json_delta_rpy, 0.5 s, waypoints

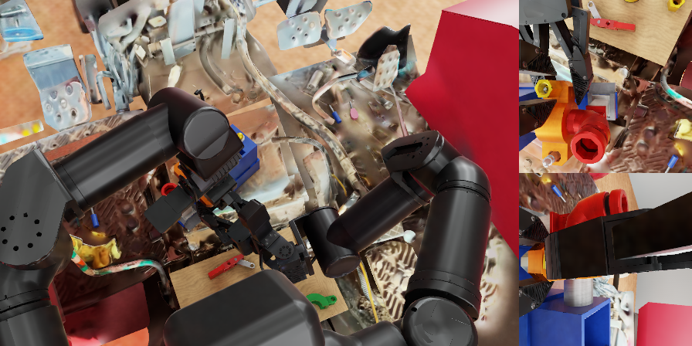R 444 -53 164, 87 38 -31, 40 -92 0, 38. L 421 -63 228, 22 -3 -97, 91 38 20, 29. Camera 7 4 1167, 41 -16 -90, -38 -93 0

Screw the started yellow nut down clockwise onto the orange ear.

{"right": {"position": {"x": 0.2, "y": -0.4, "z": -0.2}, "rotation": {"roll": -0.1, "pitch": -0.1, "yaw": 0.0}, "grip": 0.00}, "left": {"position": {"x": -0.1, "y": -0.2, "z": -0.3}, "rotation": {"roll": -3.1, "pitch": 0.7, "yaw": 14.4}, "grip": 0.29}}
